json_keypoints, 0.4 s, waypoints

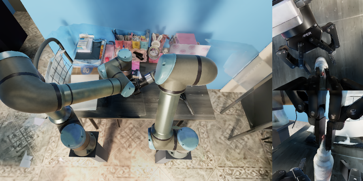R 379 47 53, -31 85 -42, 94 34 0, 68. L 378 44 120, 1 0 -100, -99 13 -1, 11. Camera -184 -14 996, 51 -1 -86, 2 -100 2
{"right": {"points": [415.5, -55.8, 103.7, 337.1, 31.8, 53.4, 420.1, 61.5, 53.0]}, "left": {"points": [376.6, 44.6, 240.4, 362.6, 46.5, 120.2, 393.8, 42.5, 120.6]}}

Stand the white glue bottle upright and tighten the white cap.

{"right": {"points": [427.8, -92.1, 128.7, 348.5, -4.9, 78.4, 433.2, 25.5, 78.0]}, "left": {"points": [377.6, 45.1, 258.2, 369.1, 46.0, 138.1, 389.3, 43.7, 138.4]}}
